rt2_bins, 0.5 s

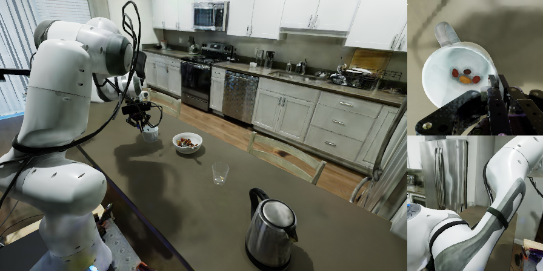R 461 451 106, 10 -5 -99, -90 42 -11, 6. Camera -9 -469 641, 63 60 -49, 70 -71 3

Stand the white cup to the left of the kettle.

0 128 128 129 128 128 128 254
